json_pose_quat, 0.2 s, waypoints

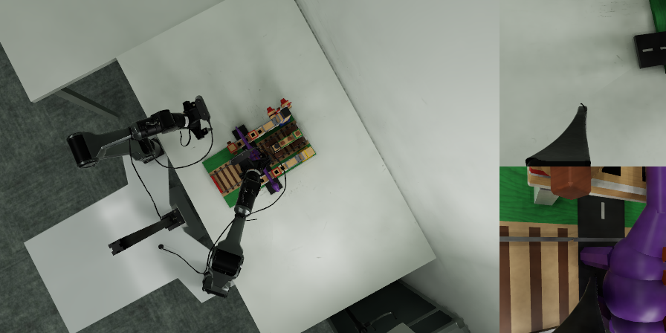R 364 53 65, 36 37 -85, 91 6 41, 64. L 256 275 136, 49 -4 -87, -9 -100 0, 77. Camera 294 -5 1331, 2 4 -100, 88 -47 0
{"right": {"position": [0.364, 0.053, 0.065], "rotation": [0.015, 0.629, 0.729, 0.269], "gripper": 0.064}, "left": {"position": [0.256, 0.275, 0.136], "rotation": [0.011, 0.966, -0.045, 0.255], "gripper": 0.077}}

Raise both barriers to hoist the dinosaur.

{"right": {"position": [0.353, 0.042, 0.086], "rotation": [0.017, 0.631, 0.728, 0.266], "gripper": 0.065}, "left": {"gripper": 0.078}}
